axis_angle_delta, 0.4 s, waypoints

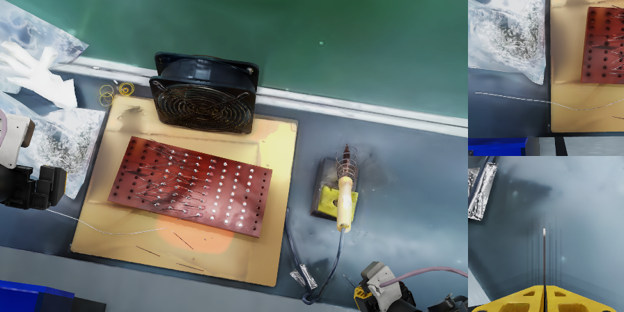R 213 -335 35, 39 58 -71, 76 -64 -11, 0. L 276 276 307, 44 0 -90, 0 -100 -1, 94. Camera 95 -97 1102, 32 6 -95, 17 -99 0

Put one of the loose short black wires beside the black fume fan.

right position: 0.9 -1.1 1.8; rotation: -0.49 -0.87 0.09 5.9
left position: 0.0 0.0 0.0
